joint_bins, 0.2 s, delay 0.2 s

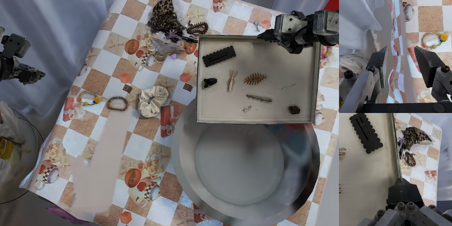R joints 38 36 -90 78 42 6 -39, 621 -191 241, 33 57 -75, 91 0 40, 3. L joints -44 -27 101 -90 -93 35 2, 547 365 161, 38 -16 -91, -39 -92 0, 36. Camera 133 11 1053, 33 1 -94, 3 -100 0

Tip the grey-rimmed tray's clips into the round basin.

124 106 139 156 103 124 147 0 128 128 128 128 128 128 128 105
